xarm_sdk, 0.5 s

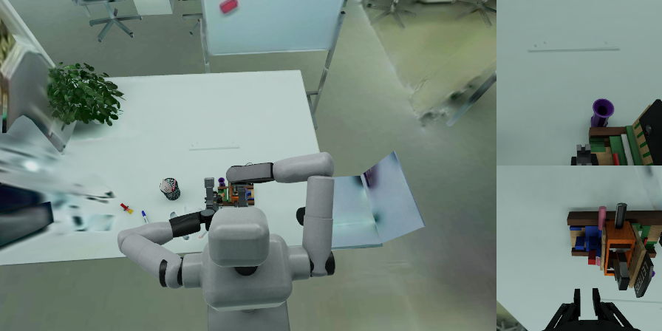R 430 -20 175, 36 -12 -93, 9 99 -9, 15. L 438 139 55, 75 -1 -67, -1 -100 1, 19. Camera -170 4 1345, 51 -3 -86, -6 -100 0
right.set_servo_cartesian([430.1, -20.2, 174.6, -174.5, 21.4, 176.6])
right.set_gripper_position(183)
left.set_servo_cartesian([438.2, 139.3, 55.4, 179.4, -48.2, -0.2])
left.set_gripper_position(227)

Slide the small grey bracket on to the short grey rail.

right.set_servo_cartesian([430.1, -20.1, 174.6, -174.5, 21.5, 176.7])
right.set_gripper_position(194)
left.set_servo_cartesian([439.1, 138.7, 49.7, 179.3, -48.1, -0.2])
left.set_gripper_position(0)
